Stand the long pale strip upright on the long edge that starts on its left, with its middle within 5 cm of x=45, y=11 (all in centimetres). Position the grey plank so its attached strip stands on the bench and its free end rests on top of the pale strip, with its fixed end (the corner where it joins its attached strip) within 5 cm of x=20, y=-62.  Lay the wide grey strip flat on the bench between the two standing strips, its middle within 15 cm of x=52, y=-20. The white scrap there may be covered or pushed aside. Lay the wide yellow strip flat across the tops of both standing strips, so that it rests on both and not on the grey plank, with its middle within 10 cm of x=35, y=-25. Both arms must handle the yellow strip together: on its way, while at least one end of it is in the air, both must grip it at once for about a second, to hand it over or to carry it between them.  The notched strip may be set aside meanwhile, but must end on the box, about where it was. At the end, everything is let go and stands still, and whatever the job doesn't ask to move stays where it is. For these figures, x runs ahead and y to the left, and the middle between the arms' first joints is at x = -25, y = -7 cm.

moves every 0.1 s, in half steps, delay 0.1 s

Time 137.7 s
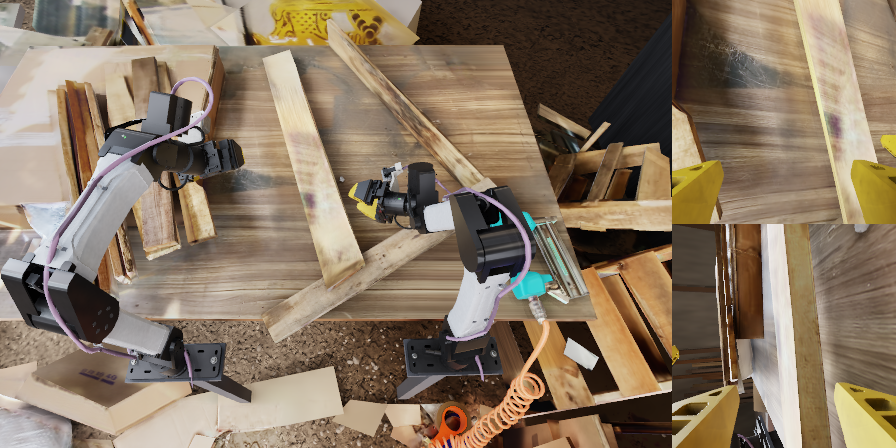C560 R506704389413535534538593502059 L431664385524580555594467508080

L363538533512466552506
L374542524505468547500
L372536524508466547505
L376536525507466546505
L375538521506464544500
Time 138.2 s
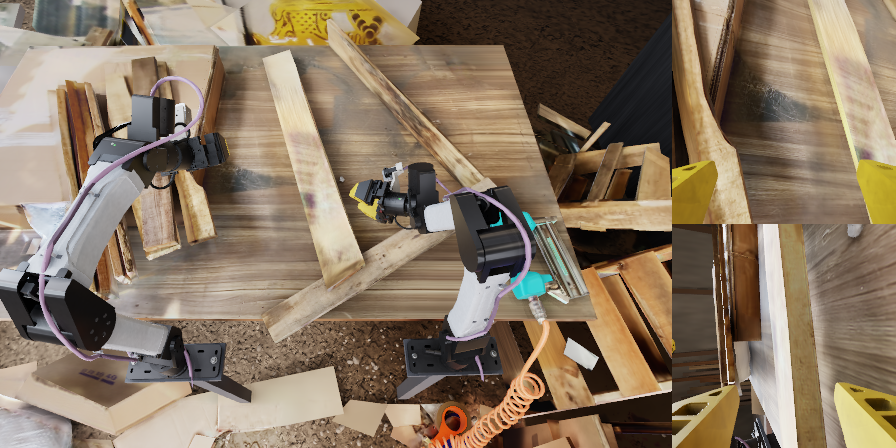C560 R507704389414536535539592501059 L420662390510573568597477511088

R498496501 L389540514499466538500
R498494501 L397540512498468537505
R498494501 L402542508495470536505
R496494502 L400546504494468534500
R496494502 L401548502492468530500
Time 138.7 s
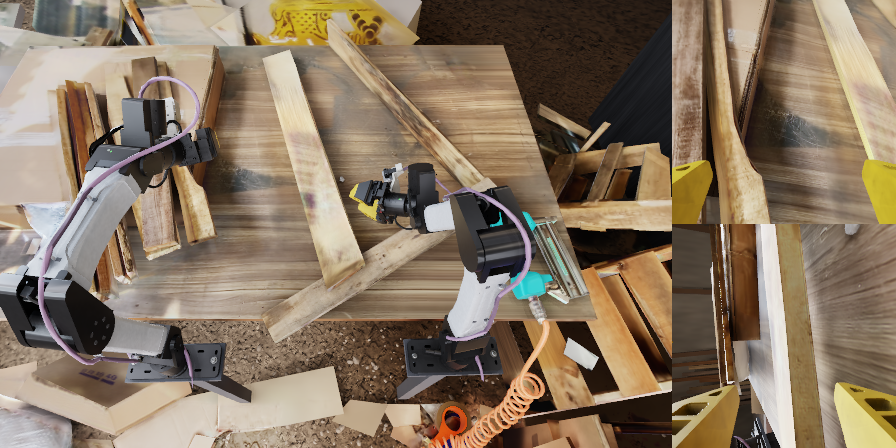C560 R507705389414537535539592501059 L413660395500565576598484513094

R498494501 L404546500492468529500
R497496499 L409548500490468529500
L411548499490468529500
L410550497489468528500
L412552494488470526500
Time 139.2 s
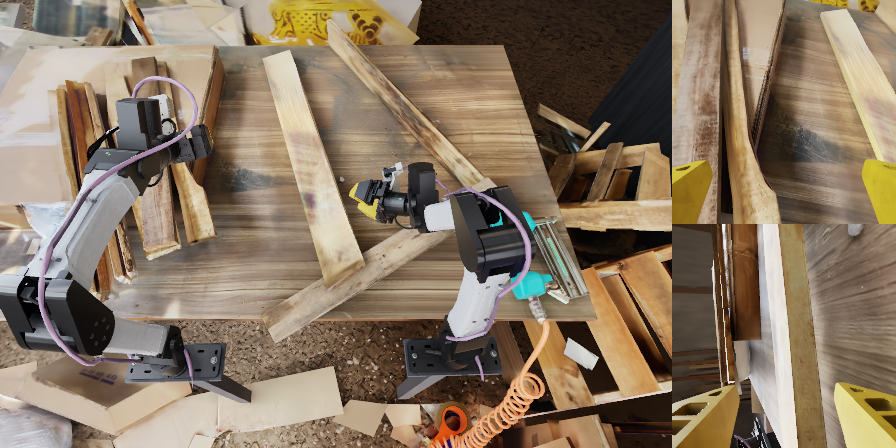C560 R506704389413536534539592501059 L409658397495560580598488515094

L418552491485470523500
L423554488484470521500
L427554487482472522500
L427556487481472520500
L427556487481472520500
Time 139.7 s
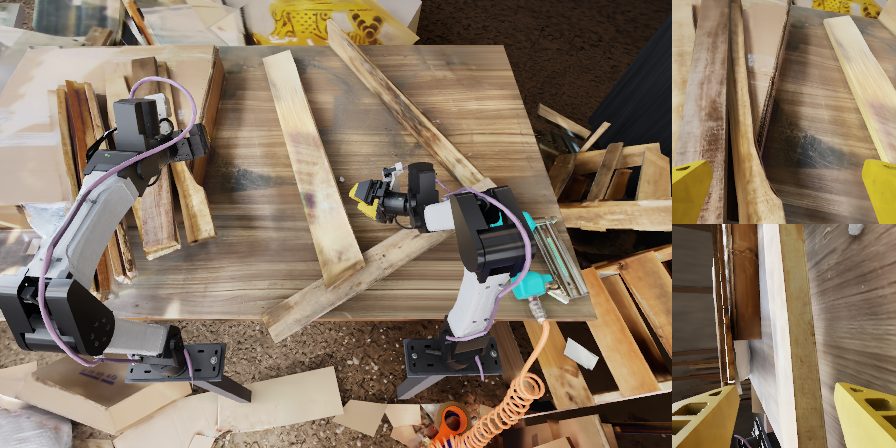C560 R506704389413536534539592501059 L406658398492559580598490517094

L436552487483472519500
L451542490486478516500
L465532492488484512500
L475522494492488511500
L481510494495490507500
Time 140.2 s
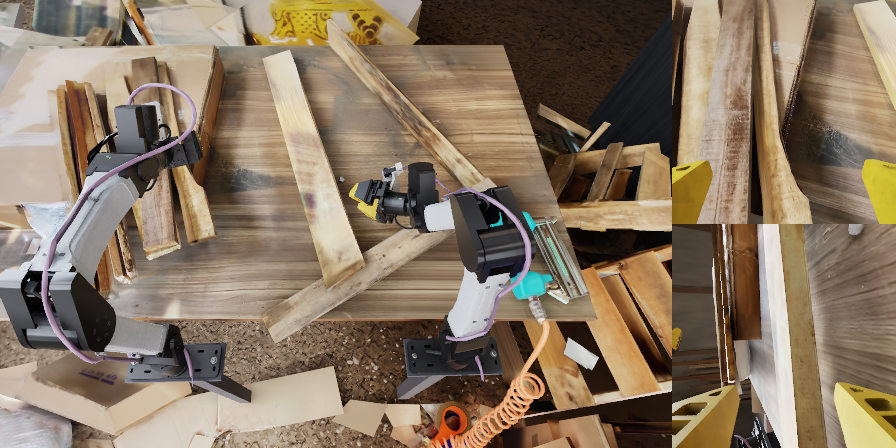C560 R506704389413536534539592501059 L400664396481563575597498526094

L489502496498494505500
hold
hold
hold
L505498502
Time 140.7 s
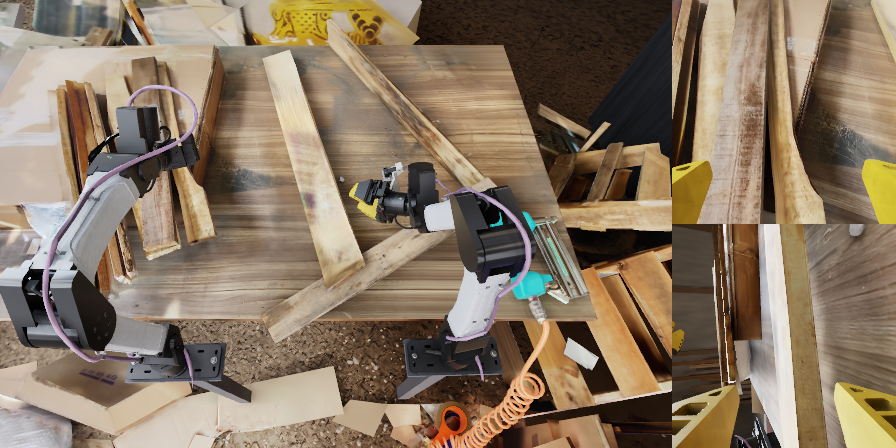C560 R506704389413536534539592502059 L398665396477563574596501529094

L505498502
L504500503
hold
R490512494503502496500 L484514499
R480524485507502492500 L467528496
R473532480508504489500 L453542494
R465540475506504488500 L448538494504500498500
R480530485505506491500 L472510502510504497500
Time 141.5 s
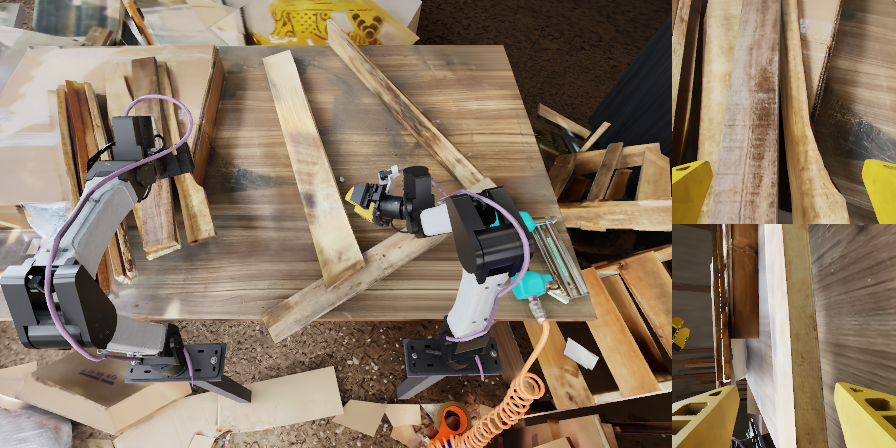C560 R502706386414537535541591505059 L390674393475567570595502531094

R484528490503506492500 L478498506513506498500
R485530492500508496500 L479496508513506500500
R480532485497506495500 L473502504513504498500
R487532486496504495500 L482496504511504499500
R491528491497504495500 L489490505511504499500
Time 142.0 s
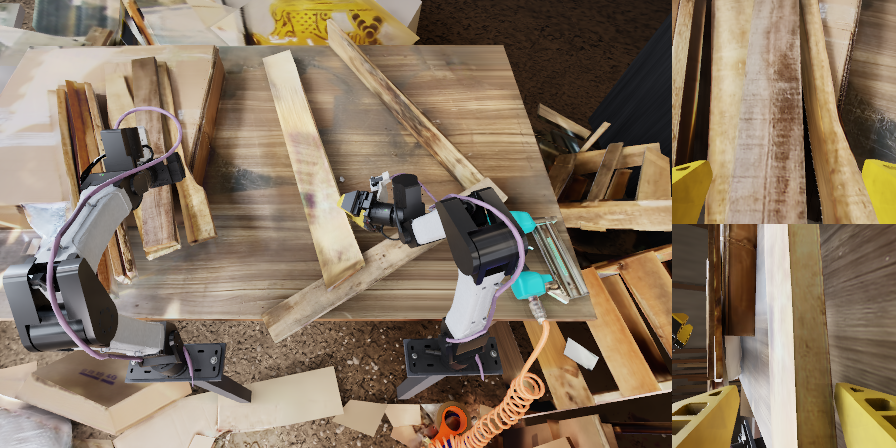C560 R499708384415537536542590507059 L385679392476567570595501532094

R494528492498506496500 L492488506512506501500
R490530489496504495500 L488494503511504499500
R489532487496504495500 L486496503509504500500
R491526491496504495500 L488492503511504499500
R493526490496504495500 L489490505511504499500
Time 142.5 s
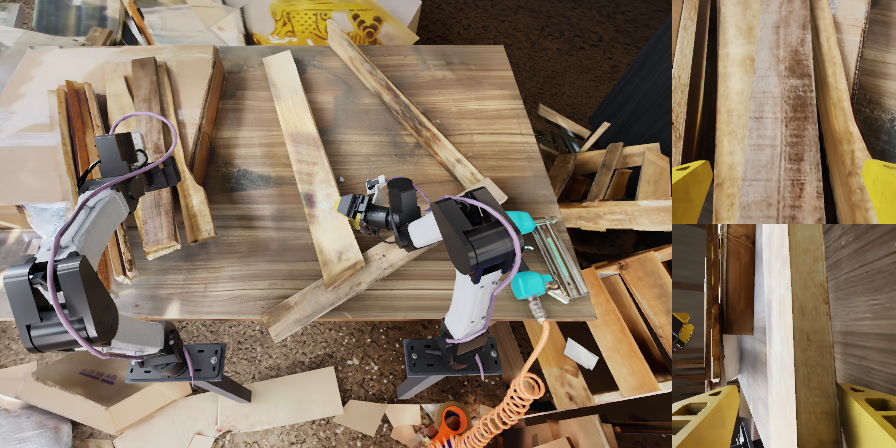C560 R496709383415537537543590508059 L382681392476566571595501532094

R494528487496504495500 L491494504509502500500
R497528490496504495500 L494490505509502500500
R498528492496504495500 L498488505509504500500
R500524496496504495500 L499488507509504500500
R502524495496504495500 L501488506506504499500
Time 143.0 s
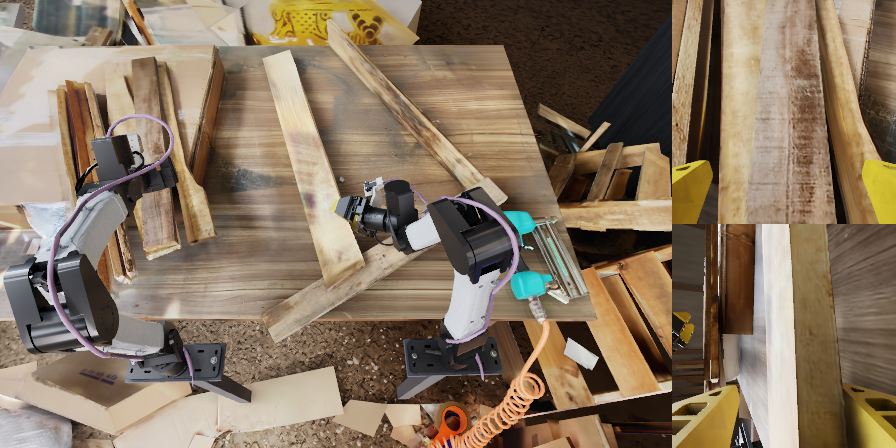C560 R495710382415537538543590507059 L380682392476566571595501531094

R502524495496502495500 L501486506506502499500
R502524495496502495500 L503486505506502499500
R502520495 L500486504506502499500
R502514495 L500488504506502499500
R501506497 L501490502
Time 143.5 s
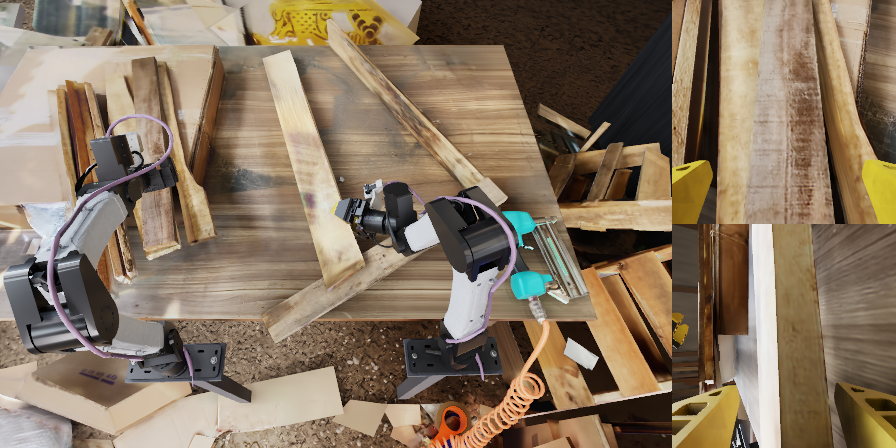C560 R495712381416539538544590505059 L380681393477565572595500531094

L500492500
L502494499
L501496497
hold
hold
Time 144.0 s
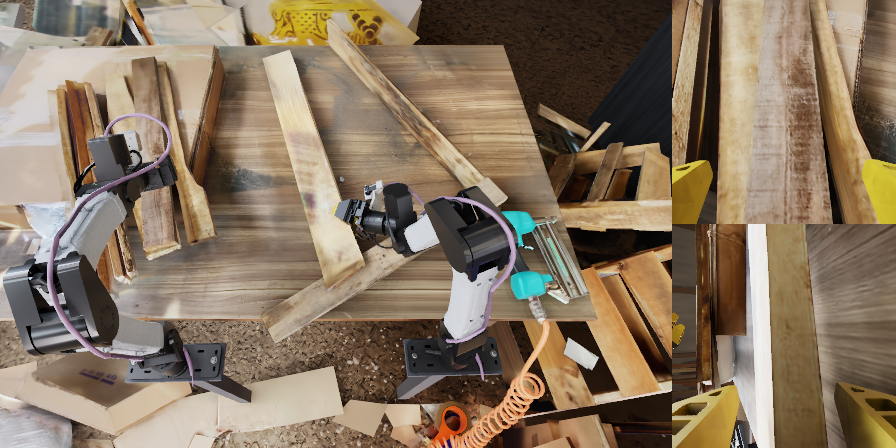C560 R495713381416540538544589505059 L380680393477563574595499530094

hold
hold
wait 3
R500500500500500500460
R500500500500500500460
R500500500500500500460
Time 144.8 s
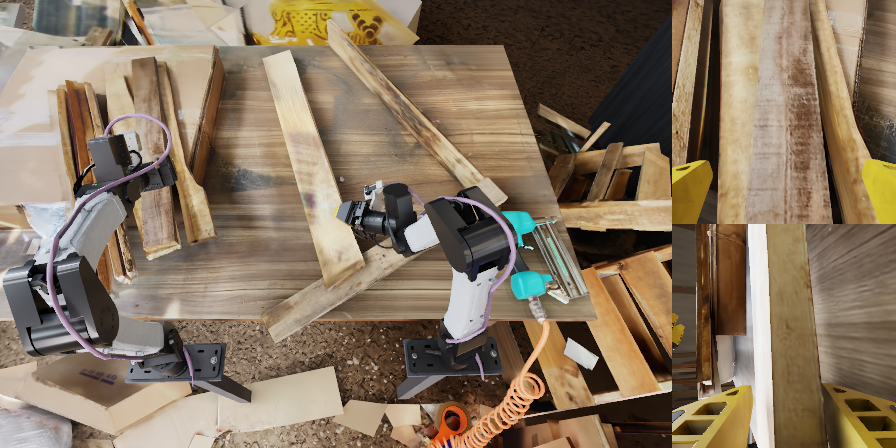C560 R495712381416539538544590505030 L380680393477563574595499530094

R500502500500500500471
R500502500500500500471
R500502500499500498471
R501476502496500506490 L497526508
R502450504491502513490 L494552516499504498500
R492434502493500508490 L494564519
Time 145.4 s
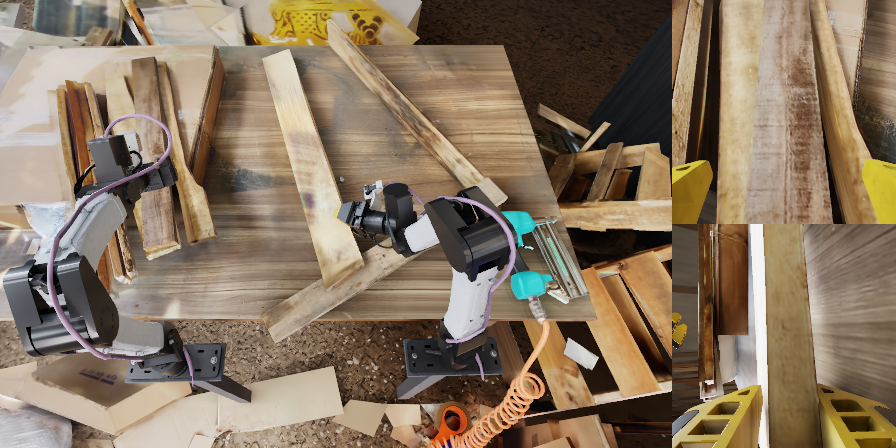C560 R495712381416538538543590505029 L380681393477563574595499530094

R486420503496500500472 L493566521
R482426504500500482476 L495556522
R480434505504500471478 L497544521
R477436511507500463478 L496528520
R478442515507502459478 L498516514
